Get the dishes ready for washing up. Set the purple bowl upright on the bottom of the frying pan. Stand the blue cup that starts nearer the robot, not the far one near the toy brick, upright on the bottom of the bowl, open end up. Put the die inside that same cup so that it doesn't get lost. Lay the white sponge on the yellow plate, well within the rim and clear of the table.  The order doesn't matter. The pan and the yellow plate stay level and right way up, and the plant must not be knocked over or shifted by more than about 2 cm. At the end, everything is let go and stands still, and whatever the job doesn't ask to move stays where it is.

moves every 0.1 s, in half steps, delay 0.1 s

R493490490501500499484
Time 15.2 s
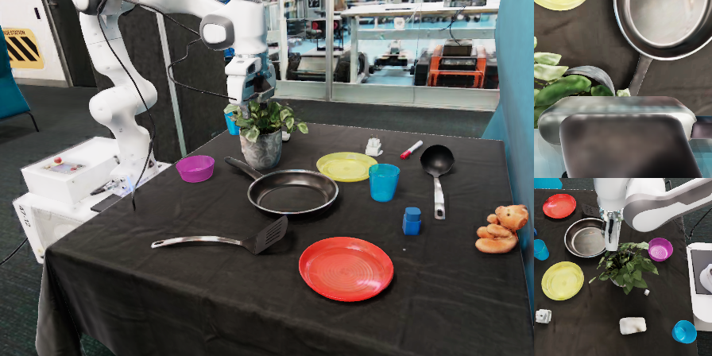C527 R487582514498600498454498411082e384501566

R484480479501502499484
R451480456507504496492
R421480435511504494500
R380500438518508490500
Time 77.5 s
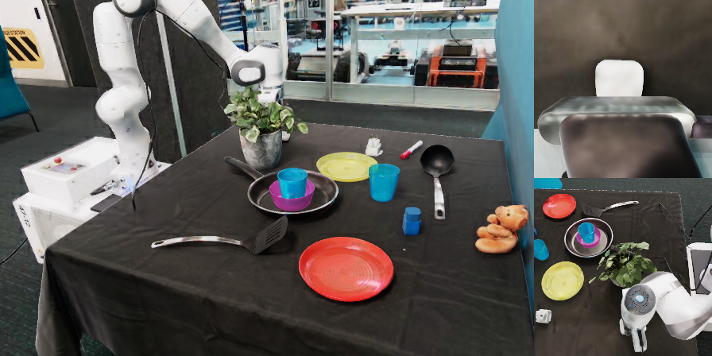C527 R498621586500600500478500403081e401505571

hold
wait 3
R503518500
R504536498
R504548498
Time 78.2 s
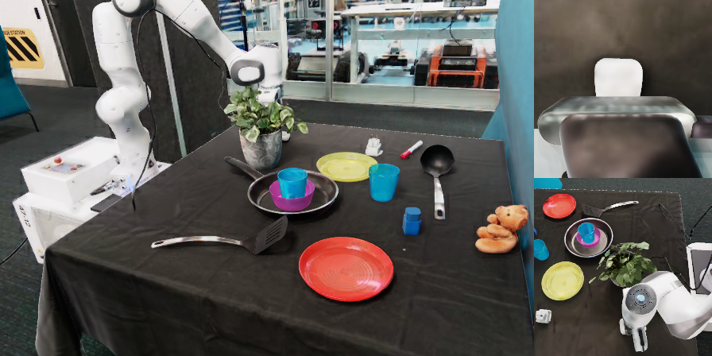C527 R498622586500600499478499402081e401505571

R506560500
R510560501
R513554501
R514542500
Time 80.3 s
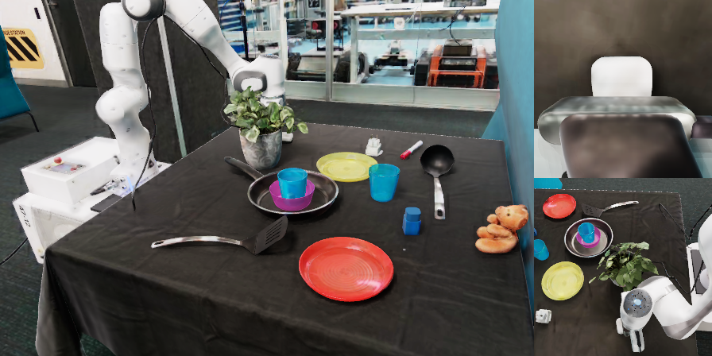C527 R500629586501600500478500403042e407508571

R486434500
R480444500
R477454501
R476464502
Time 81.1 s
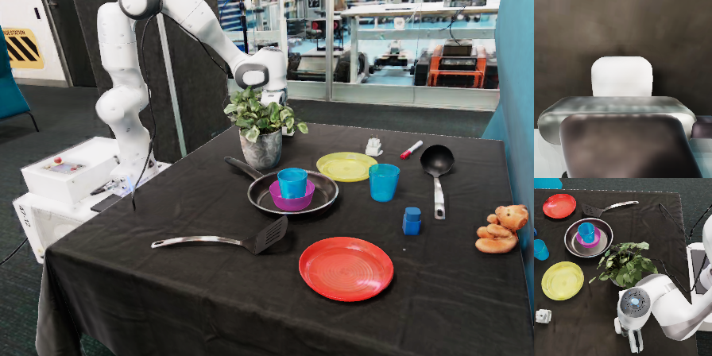C527 R501624585500600499478499402042e405507571

R482476502
R484486502
R489494503
R494502503
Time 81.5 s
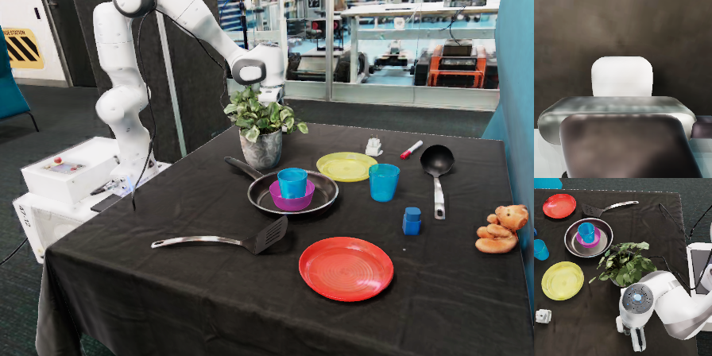C527 R498620586500600500479500402042e401505571

R501506501
R506506500
R507506498
R508504500
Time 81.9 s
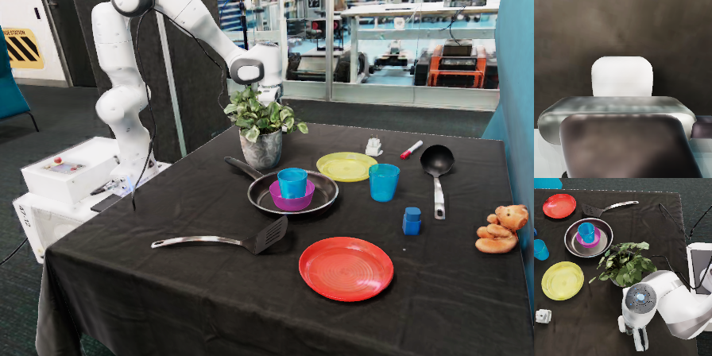C527 R498620585500600500478500402042e400505572

R508504500
R508504500
R508504500
R507504501
R509504503
R507506501
R506506503
R506504500
R506502500
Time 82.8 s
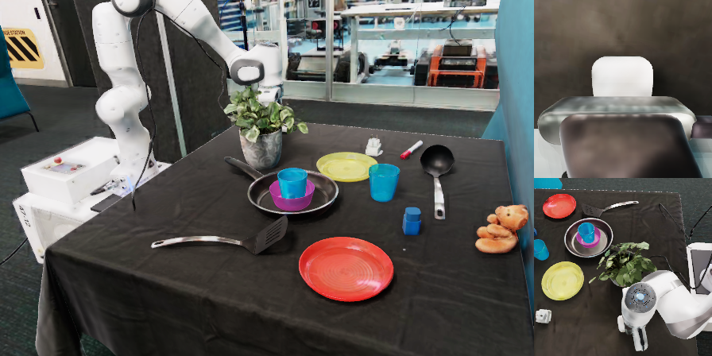C527 R498621586500600500479500402042e401505571

R506500500
hold
hold
hold
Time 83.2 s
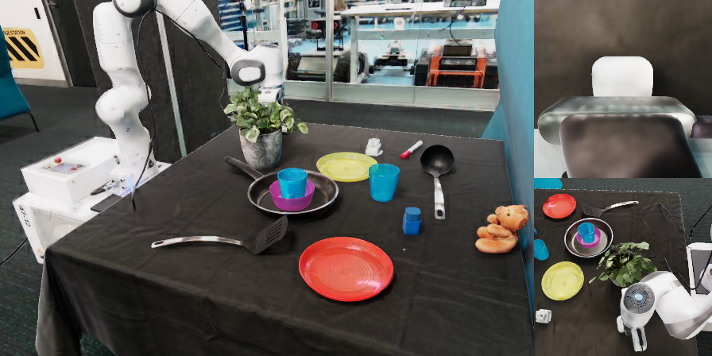C527 R499621586500600501478501402042e401505571

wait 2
R513488498
R528478497
R568460484
R600448471
R629446435
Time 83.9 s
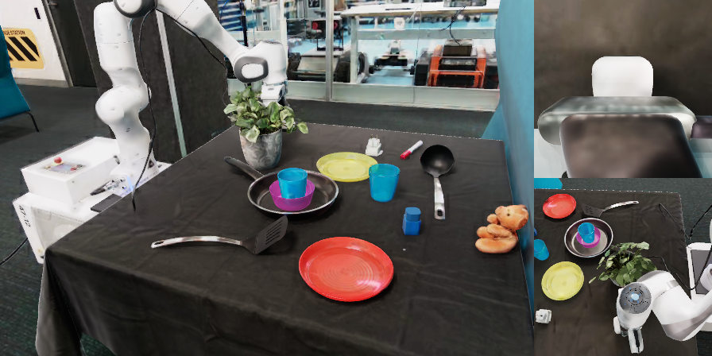C527 R503617585501600501478501402043e403506571

R646452402
R640470362496498504490
R629486339494498506490
R612502325494498506490
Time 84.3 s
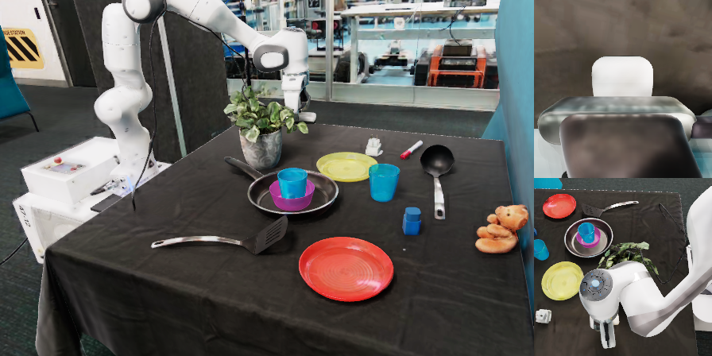C527 R522609572502600503477503403043e412510567

R601510319493498504490
R592516320493496504490
R586520320493496504490
R582530327493496504490
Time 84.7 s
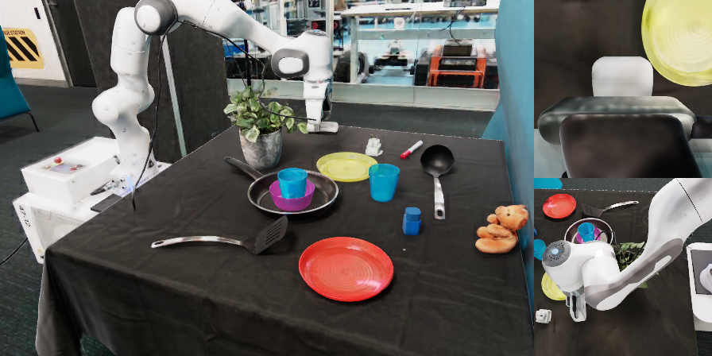C527 R536610546502600503477503403043e424518558

R580540336493496504490
R570554363493496504490
R560566388493496504490
R545568427493496504490
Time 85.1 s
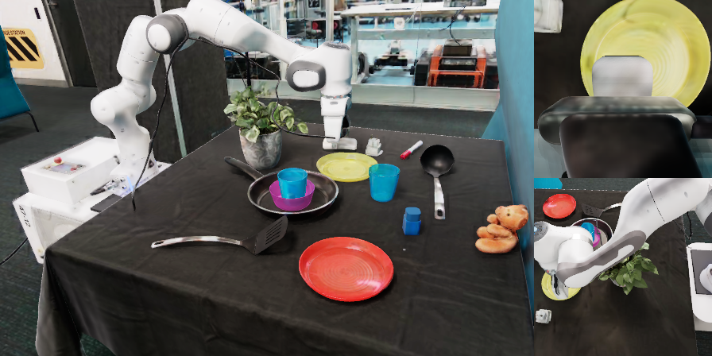C527 R547617520502600503477503403043e435531549

R532564455493496504490
R519548477492496506490
R511534488490496504490
R505520491492496503490
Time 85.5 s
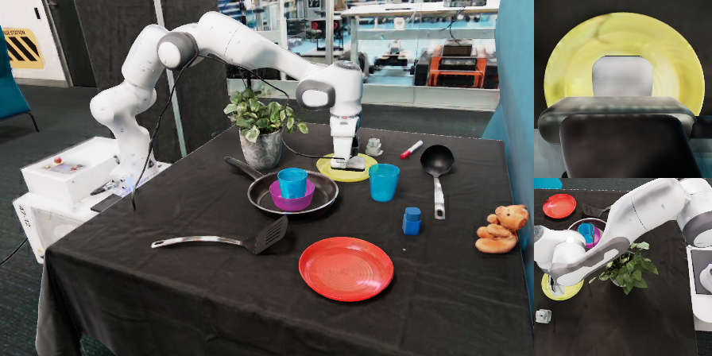C527 R550627515501600504477504403043e440539545

R504512493490496502490
R504504493490496502490
R504504493490496502490
R504502493490496502490
R504502493490496502490
R504502493490496502490
R504502493490496502490
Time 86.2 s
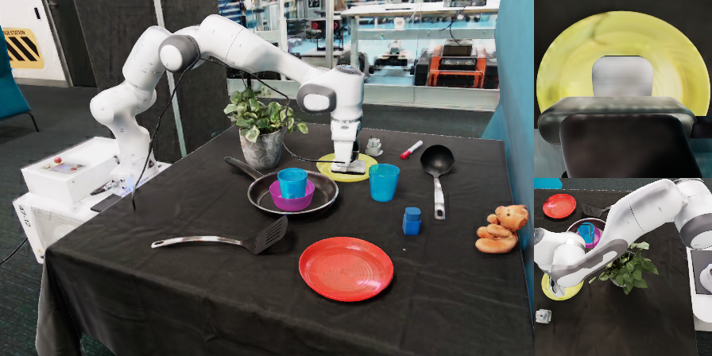C527 R550629515500600504477504403043e441541545

R504502496492498500490
R504502496494500500490
R503502497
hold
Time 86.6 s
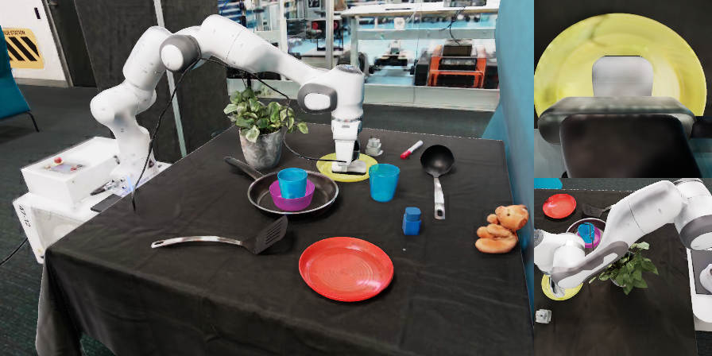C527 R551629514499600501479501402043e441541546

hold
hold
hold
hold
R499500501500500500528
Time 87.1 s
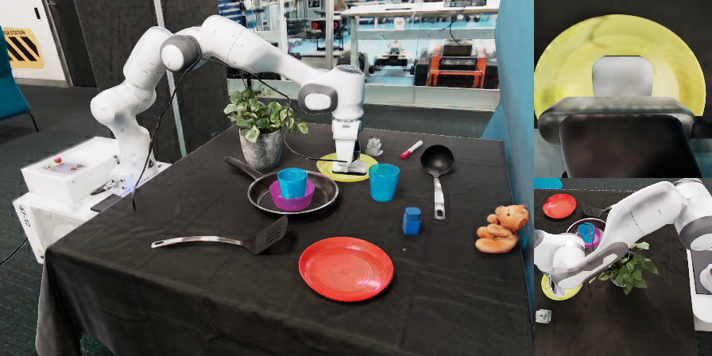C527 R551629514500600500479500402043e442541546

R499500501500500500528
R499500501500500500520
hold
hold
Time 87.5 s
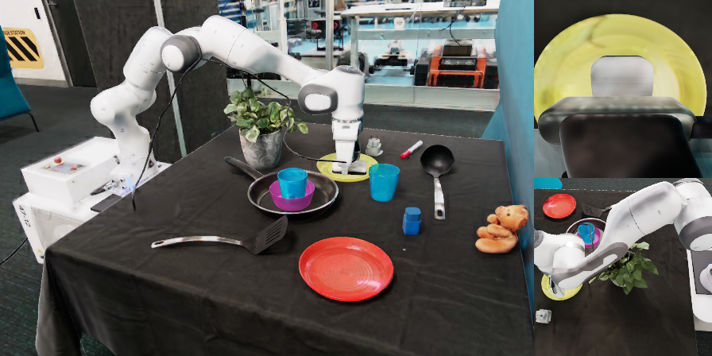C527 R551630514499600500479500402069e442541546

R499496501
R499496501
R499496501
R499496501
R499482501
R499468501
R499436501
R494408503
R490396504
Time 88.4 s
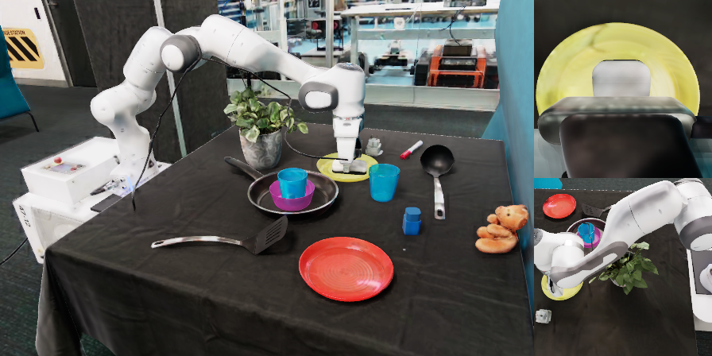C527 R552625513501600499478500402070e441540546

R487392507
R486414509
R486436509
R489466509
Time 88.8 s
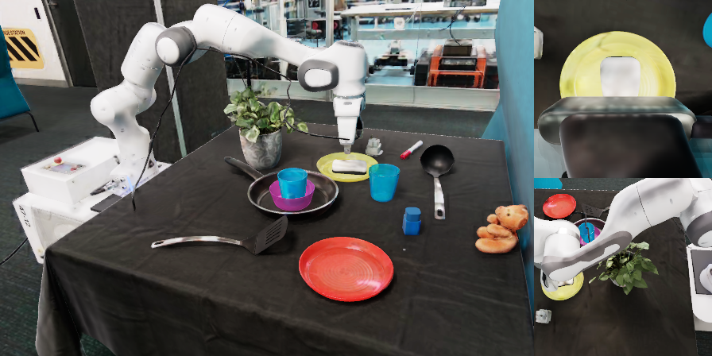C527 R552612513502600499478499402070e439537547

R489484509
R492494509
R492496509
R492496509
R492496509
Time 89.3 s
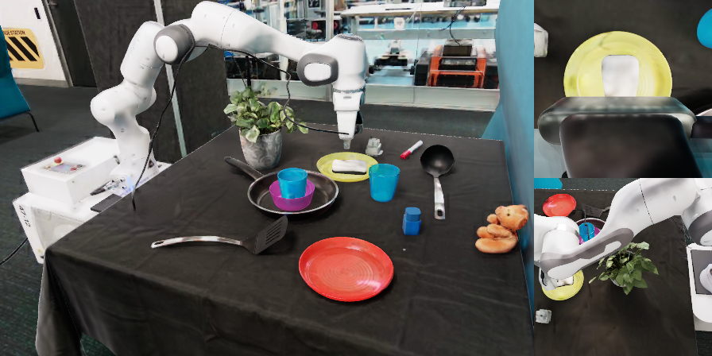C527 R552609513501600499478499402070e438536547

R493496507
R496494507
R497494506
R497496503
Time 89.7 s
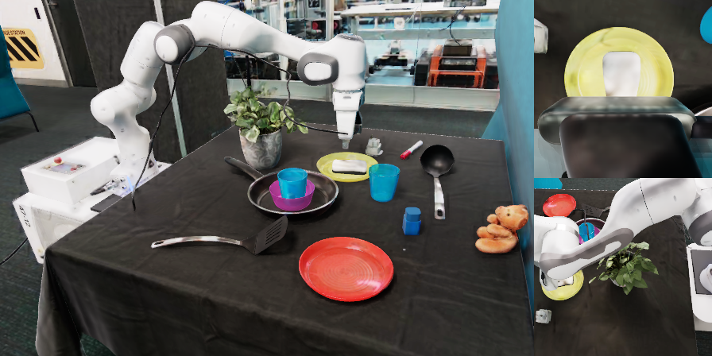C527 R551609514499600499479499402070e438535547

R499496501
hold
hold
hold
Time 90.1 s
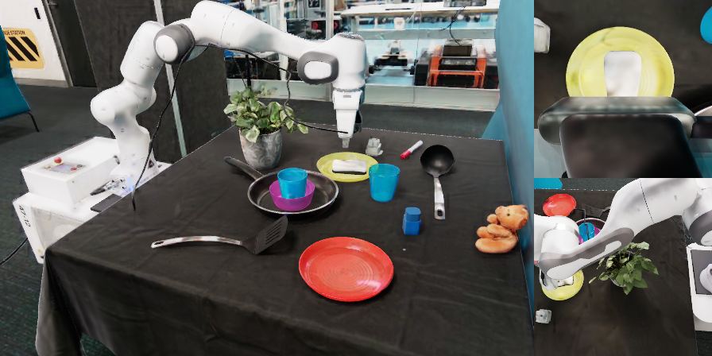C527 R551609514499600499479499402070e438535548

hold
hold
hold
hold
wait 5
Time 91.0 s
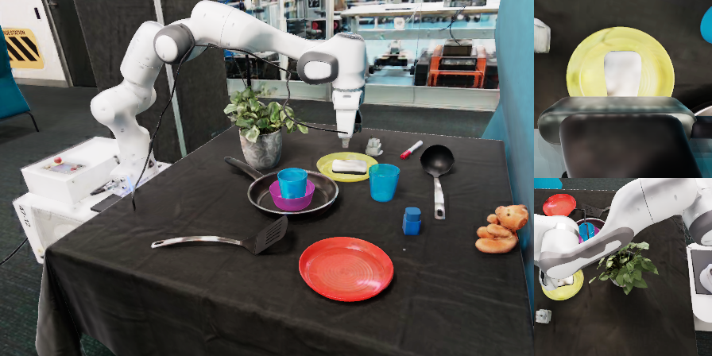C527 R551609514500600500478500402070e438535547

hold
hold
hold
hold
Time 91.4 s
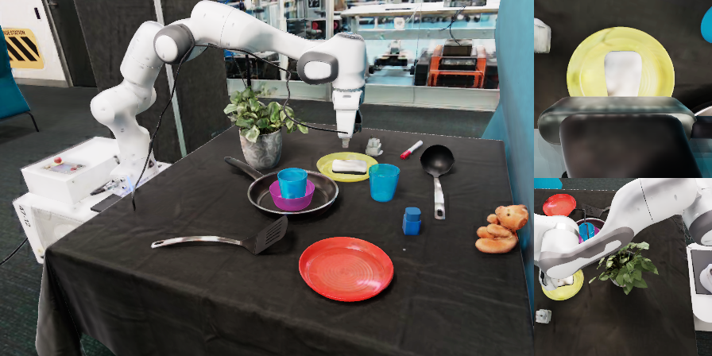C527 R551609514500600500478500402070e438535547

done
